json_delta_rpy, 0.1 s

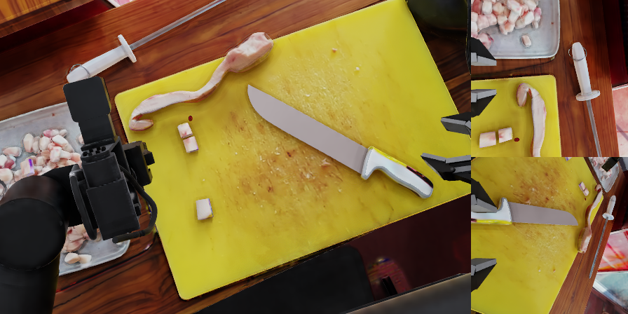R 248 -285 127, 50 48 -72, 69 -72 0, 55. L 358 170 84, 42 2 -91, 2 -100 -1, 29. Camera 163 45 836, 19 -5 -98, -25 -97 0

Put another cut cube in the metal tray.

{"right": {"grip": 0.53}, "left": {"position": {"x": -3.8, "y": -23.2, "z": -2.0}, "rotation": {"roll": 0.4, "pitch": 0.0, "yaw": 0.5}, "grip": 0.29}}
